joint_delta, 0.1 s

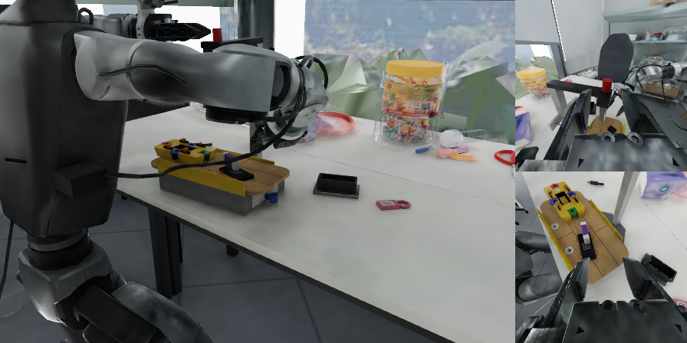R joints -6 -91 6 -18 56 16 45, 253 -177 119, 36 65 -67, 90 -44 5, 47. L joints -55 67 -26 -43 -92 21 5, 243 -29 303, 39 -92 1, -92 -39 1, 41. Camera -289 -607 359, 71 59 -38, 64 -77 0

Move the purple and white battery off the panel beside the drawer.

R384528592459462589512498 L502501501499499501493501
